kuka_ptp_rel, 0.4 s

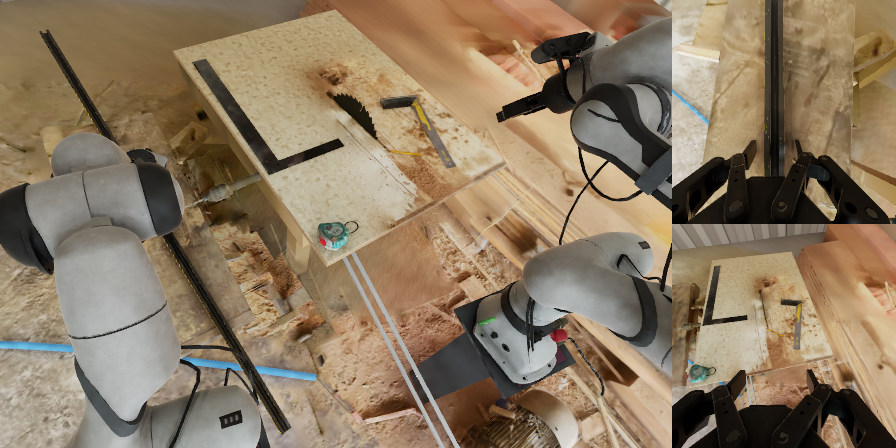R joints -5 -63 -6 -161 -2 127 -10, 354 -442 403, 49 -1 -87, 1 -100 2, 88. L joints -3 50 6 -106 40 176 -54, 693 386 -53, 37 12 -92, 25 -97 -3, 61. Camera -75 253 992, 43 -30 -85, -39 -91 12

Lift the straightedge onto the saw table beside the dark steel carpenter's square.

L: PTP_REL {A1 0.01, A2 0.17, A3 -0.02, A4 0.21, A5 0.03, A6 0.01, A7 -0.05}
L: GRIP(21.9)
